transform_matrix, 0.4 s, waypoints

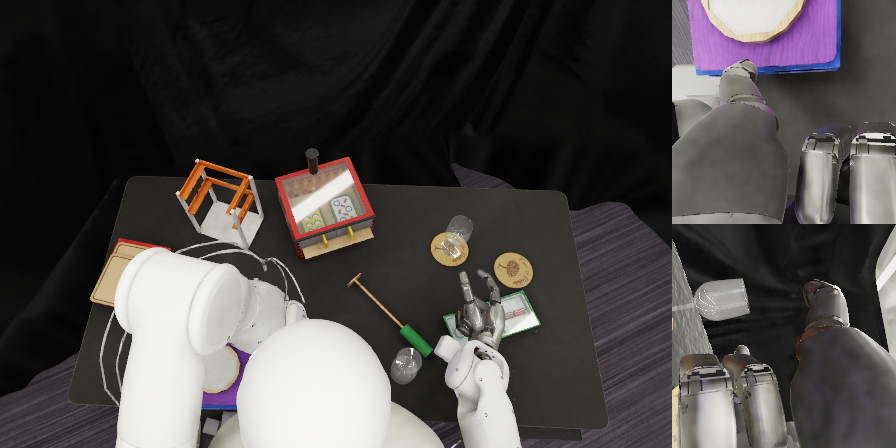R 465 -277 150, 90 43 11, -36 57 74, 79, tips -59 -53 202, -58 -144 199, -28 -76 99, -8 -78 92, 10 -84 81. L 318 154 93, -5 64 -77, 60 -59 -54, 95, tips -58 47 200, -61 161 198, -19 77 101, 2 79 94, 20 86 84. Camera 63 -15 1165, 46 2 -89, 4 -100 -1
right matrix: -0.253 -0.362 0.897 0.465 0.699 0.573 0.429 -0.277 -0.669 0.735 0.108 0.150; gripper: 0.079; thumb: -0.059 -0.053 0.202; index: -0.058 -0.144 0.199; middle: -0.028 -0.076 0.099; ring: -0.008 -0.078 0.092; little: 0.010 -0.084 0.081
left matrix: 0.798 0.600 -0.051 0.318 0.488 -0.595 0.639 0.154 0.353 -0.535 -0.767 0.093; gripper: 0.095; thumb: -0.058 0.047 0.200; index: -0.061 0.161 0.198; middle: -0.019 0.077 0.101; ring: 0.002 0.079 0.094; little: 0.020 0.086 0.084

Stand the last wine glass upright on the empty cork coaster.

right matrix: -0.336 -0.294 0.895 0.382 0.930 0.046 0.364 -0.279 -0.148 0.955 0.258 0.125; gripper: 0.082
left matrix: 0.847 0.532 -0.003 0.311 0.405 -0.642 0.651 0.141 0.344 -0.552 -0.759 0.091
